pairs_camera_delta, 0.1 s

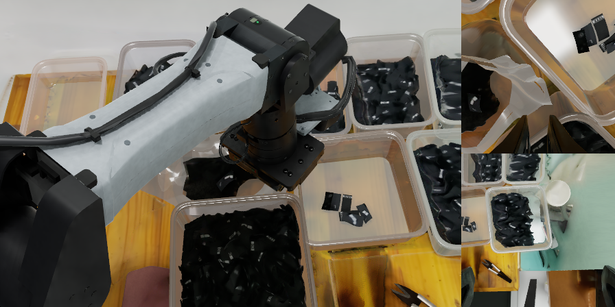R 349 -25 459, 7 8 99, 100 -2 -7, 98. L 56 30 696, 12 48 87, 76 52 -39, 17. Camera 703, -8 -52 -85

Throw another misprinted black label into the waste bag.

R: position x=+0 y=+0 z=+0 | L: position x=+16 y=-15 z=-10 rotation rx=+4.2 ry=+6.8 rz=+8.1 grip=+22
